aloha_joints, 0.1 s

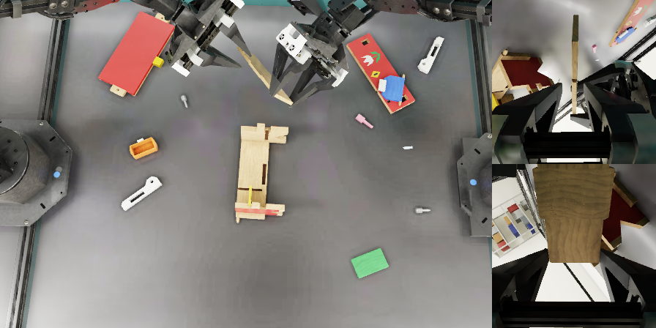R joints -40 19 17 68 68 -7, 130 -33 126, -59 63 -50, 4 -61 -80, 51. L joints 40 8 24 -58 44 -45, 192 49 134, -18 -70 -69, 61 -63 48, 22. Camera -173 14 812, 25 2 -97, 3 -100 -1
[0.702, 0.132, 0.424, -1.014, 0.768, -0.778, 0.36, -0.697, 0.325, 0.300, 1.183, 1.185, -0.119, 0.84]

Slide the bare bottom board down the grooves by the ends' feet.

[0.693, 0.127, 0.419, -1.020, 0.760, -0.762, 0.35, -0.701, 0.319, 0.304, 1.187, 1.187, -0.121, 0.16]
